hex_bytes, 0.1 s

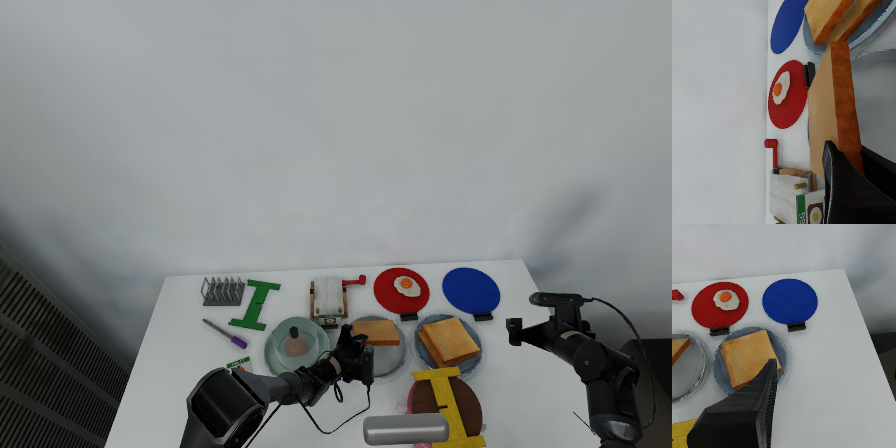R 406 697 381, 6 71 70, 100 -1 -7, 98. L 49 861 431, 57 45 68, 0 83 -55, 9. Camera 959, -2 71 70, 100 2 0

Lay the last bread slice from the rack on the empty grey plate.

80080080080080080001B7F6841818800800800EC4
